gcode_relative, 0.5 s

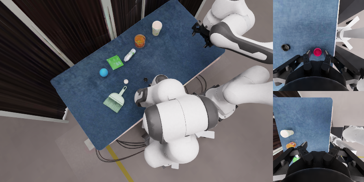R 336 -251 316, 1 0 -100, -100 -2 -1, 85. L 274 80 22, 0 0 -100, -100 2 0, 53. Camera 157 336 1144, 18 -15 -97, -60 -80 1

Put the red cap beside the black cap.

T2 G91 G1 X0.0 Y-0.2 Z0.2 A0.1 B-0.1 C0.0 S0.4
